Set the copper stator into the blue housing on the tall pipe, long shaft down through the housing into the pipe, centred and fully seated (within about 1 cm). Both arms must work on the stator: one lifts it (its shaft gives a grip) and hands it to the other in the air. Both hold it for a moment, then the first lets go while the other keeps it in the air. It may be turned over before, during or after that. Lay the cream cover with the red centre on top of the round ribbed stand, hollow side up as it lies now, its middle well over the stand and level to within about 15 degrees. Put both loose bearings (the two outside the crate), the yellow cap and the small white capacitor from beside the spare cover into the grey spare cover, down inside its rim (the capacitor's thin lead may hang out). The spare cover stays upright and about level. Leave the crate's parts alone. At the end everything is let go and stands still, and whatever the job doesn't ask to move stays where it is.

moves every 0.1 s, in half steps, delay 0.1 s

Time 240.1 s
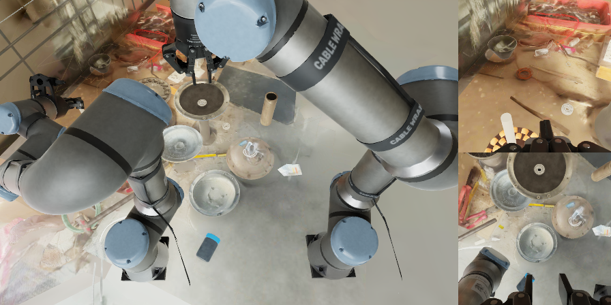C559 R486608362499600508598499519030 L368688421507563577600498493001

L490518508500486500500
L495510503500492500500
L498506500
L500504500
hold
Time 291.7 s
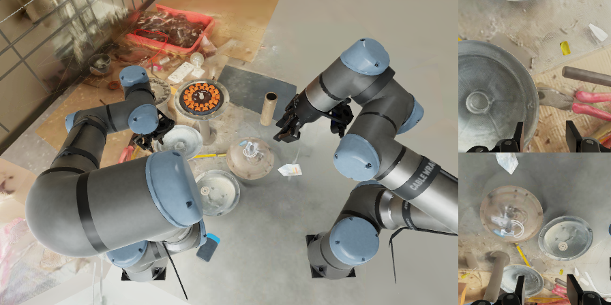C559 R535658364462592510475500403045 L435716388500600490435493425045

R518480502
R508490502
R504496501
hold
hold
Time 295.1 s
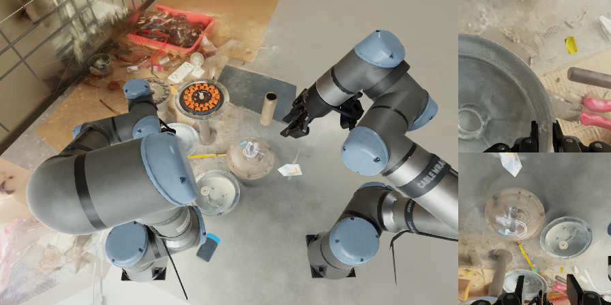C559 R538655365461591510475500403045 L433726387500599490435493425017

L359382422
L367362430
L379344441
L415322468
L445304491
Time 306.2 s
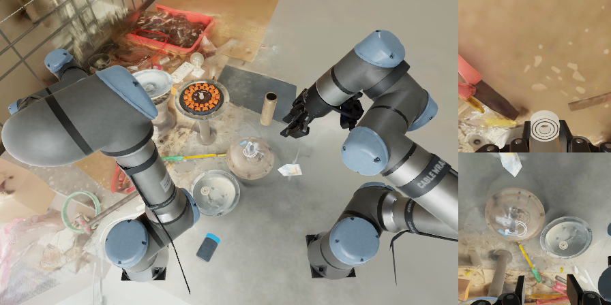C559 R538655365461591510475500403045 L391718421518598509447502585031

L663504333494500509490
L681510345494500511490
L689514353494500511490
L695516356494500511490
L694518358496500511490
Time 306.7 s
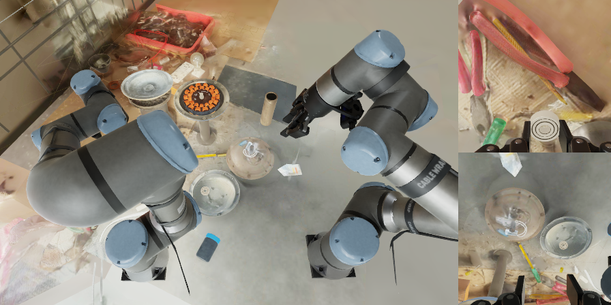C559 R538655365461591510475500403045 L415718396513599506447502585031

L696518359496500511490
L696518359496500509490
L696518359494500509490
L696516359494500509490
L695516356494500511490
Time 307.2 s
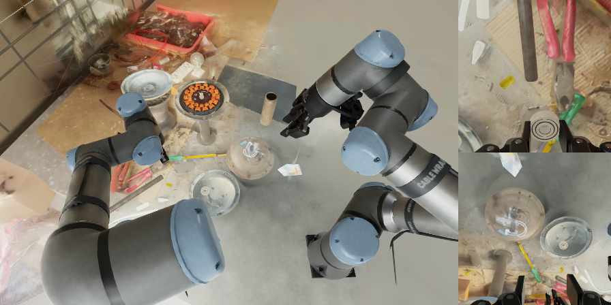C559 R538655365461591510475500403045 L445720375508600503447501585031

L695516356494500511490
L688518361494500511490
L678520367494500509490
L647534389496500507490
L619548410497500505490
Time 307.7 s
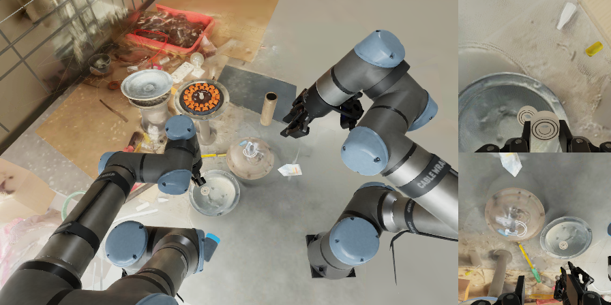C559 R538655365461591510475500403045 L474722355502600500447501585031

L582564437
L554578458
L532576476
L515570485
L508550491
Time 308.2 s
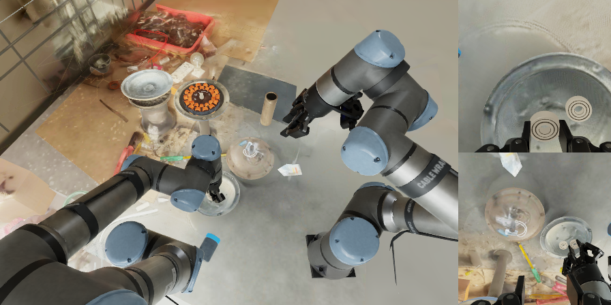C559 R538655365461591510475500403045 L487732346501600499447501585031

L503534495
L501520496500500502514
L500512498500500502514
L500506500500500502514
L500504500500500502514
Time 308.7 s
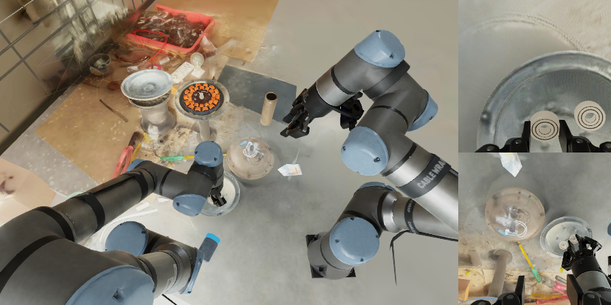C559 R538655365461591510475500403045 L487737345500600499447501585031

L500502500500500500514
hold
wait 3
L500486500
L500472500
L496438501500504500500
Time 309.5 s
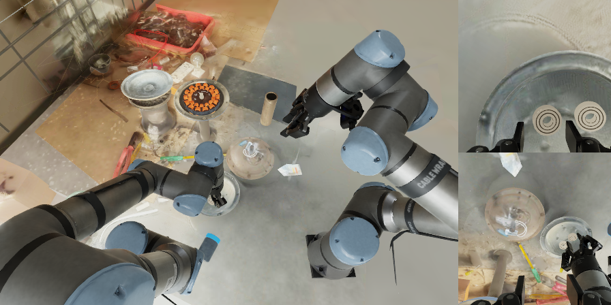C559 R538655365461591510475500403045 L487737345500600499447501585045

L493408505500506500500
L473404513500520500481
L453408519500532500481
L422438531500552500481
L398464540500568500490
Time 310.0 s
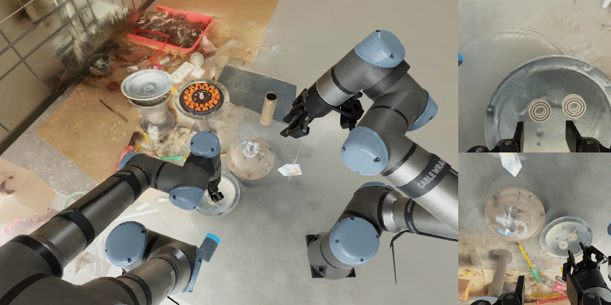C559 R538655365461591510475500403045 L484726346500600499453501588041

L380486549500582500489
L369500553500590500500
L360508553500594500500
L358512555500596500500
L365512552500592500500
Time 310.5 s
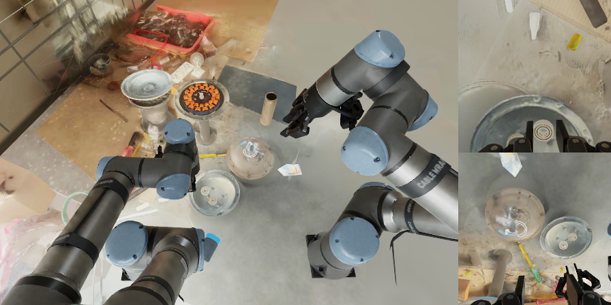C559 R538655365461591510475500403045 L467723354500600499492501600026

L374512548500586500500
L398508538500568500500
L423508529500552500500
L449506518500534500500
L469504510500520500500
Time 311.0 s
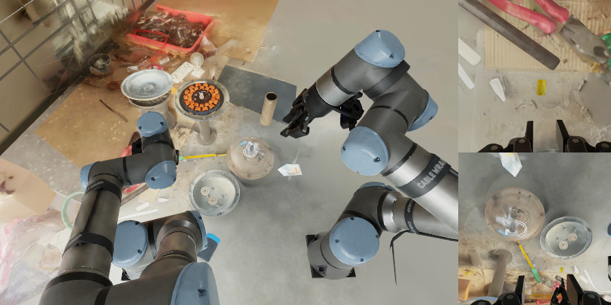C559 R538655365461591510475500403045 L449724361500600500532500595026

L485502505500510500500
L493500503
hold
hold
hold
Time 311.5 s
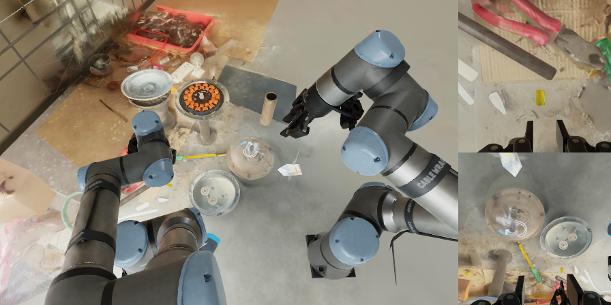C559 R538655365461591510475500403045 L447724362500600500538500592026

hold
L496510501
L493522503
L487548505
L483572505
L483578505
L485576503
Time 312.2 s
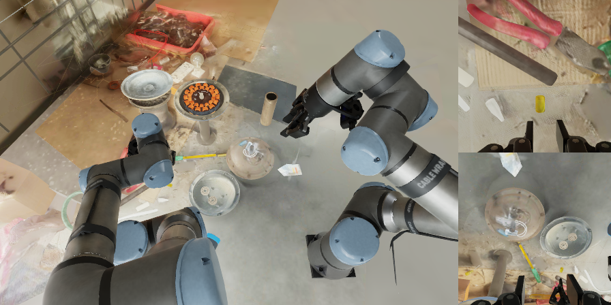C559 R538655365461591510475500403045 L445729362500600500539500592026

L490568500
L494562499
L496552499
L498544498
L498532498
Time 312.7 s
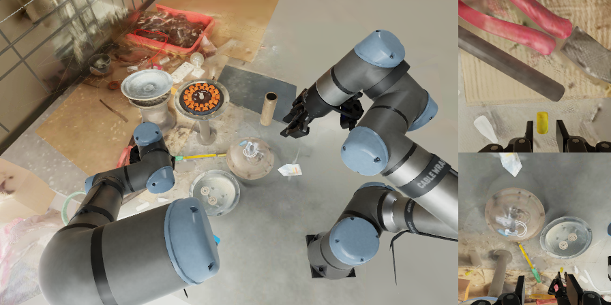C559 R538655365461591510475500403045 L444739363500600500538500592026

L500522498
L500514498500502502474
L500508498500502502474
L500504498500502502474
hold
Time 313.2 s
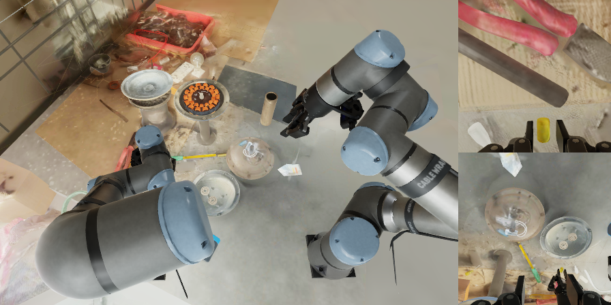C559 R538655365461591510475500403045 L443742363499600500539500592022

L500502498498500500483
L503496496498500500489
L503496496498500500489
L502496498498500500489
hold
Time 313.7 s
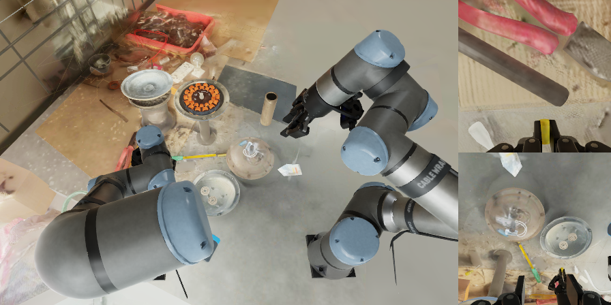C559 R538655365461591510475500403045 L444742363499600499539501592012

hold
hold
hold
hold
L498486500
L500474500
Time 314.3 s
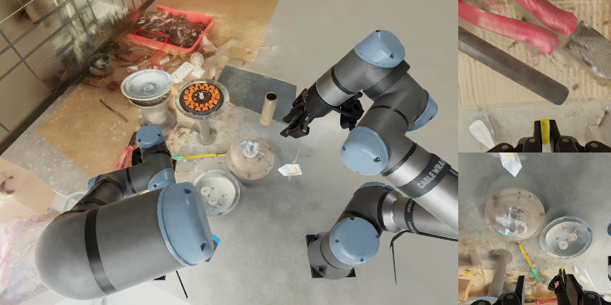C559 R538655365461591510475500403045 L444742363499600499539501592012

L502440498
L507408497
L531396490
L555392481
L601418466
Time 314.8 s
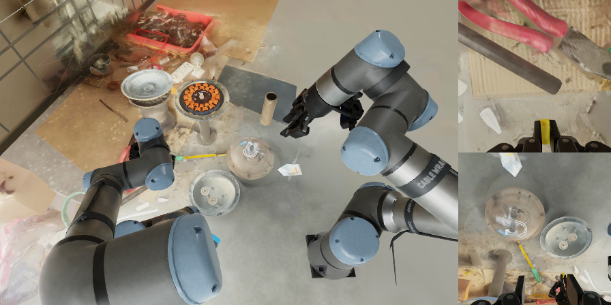C559 R538655365461591510475500403045 L445733362499600499539501592012

L640442453
L676468440
L698486432
L702500429
L700508429
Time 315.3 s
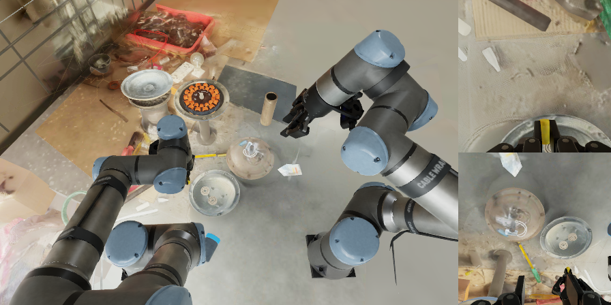C559 R538655365461591510475500403045 L466724356499600499539501592012

L667526440
L637544450
L595562466
L562576476
L536574485
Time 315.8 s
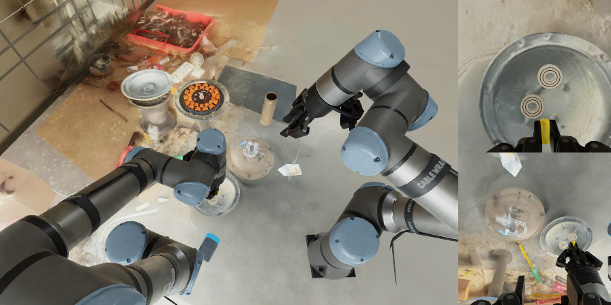C559 R538655365461591510475500403045 L489728348499600499539501592012

L518570490
L509552494
L505534497
L502522498502500500514
L500512498502500500514
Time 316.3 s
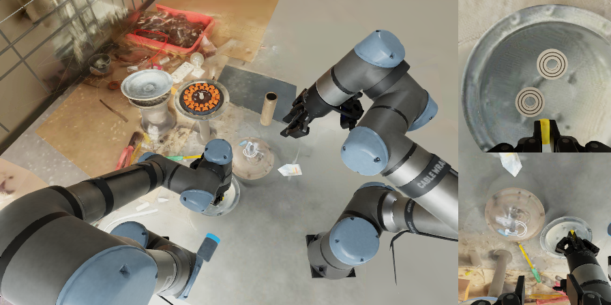C559 R538655365461591510475500403045 L493737347499600499539501592012

L500508498500500500514
L500506498500500500514
L500504498500500500513
hold
hold
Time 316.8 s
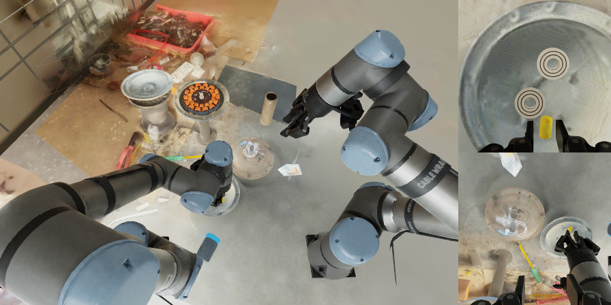C559 R538655365461591510475500403045 L493738346499600500539501592026

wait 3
L500484500
L500470500
L491434502500496500500
L487402503500494500500
L456398507500482500500
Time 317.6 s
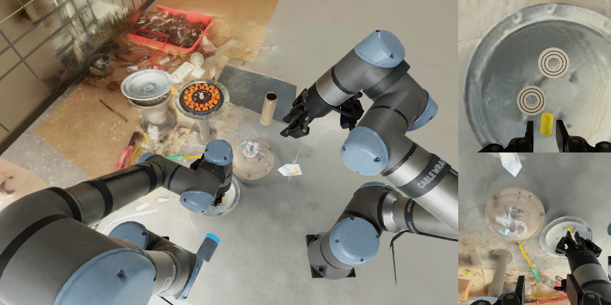C559 R538655365461591510475500403045 L493735346499600499539501592026

L429404510500470500500
L379428514500450500500
L338452516500434500500
L300476510500420500500
L275494501500410500500
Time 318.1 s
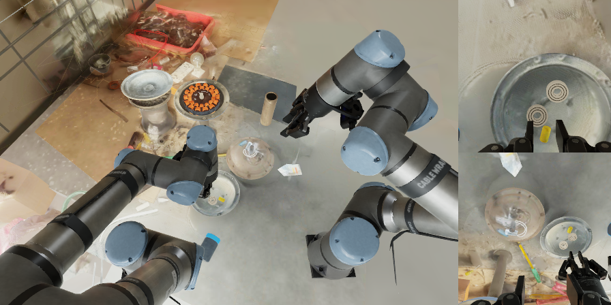C559 R538655365461591510475500403045 L480722348499600499521501598026

L266508487500404500500
L264518476500402500500
L286522468500412500500
L309522467500420500500
L353518470500438500500
